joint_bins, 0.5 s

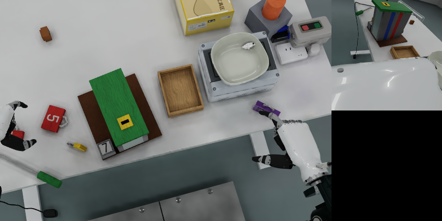R joints -24 -33 69 101 -107 -24 2, 318 -279 171, 45 78 -43, 89 -36 29, 94, tips -27 100 164, -21 208 169, -33 125 126, -53 131 115, -72 137 105. L joints -32 31 -54 -69 105 -18 9, 501 249 113, 4 -60 -80, 100 4 2, 83, tips 28 96 192, 26 210 198, 39 130 153, 60 135 147, 81 139 140. Camera 155 -14 1118, 28 -7 -96, -25 -97 0

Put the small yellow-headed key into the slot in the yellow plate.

128 128 128 128 128 128 128 255 128 128 128 128 128 128 128 128 128 128 128 128 128 128 128 118 125 164 121 169 132 100 159 129 134 129 130 120 131 128 128 128 128 128 128 128 128 128
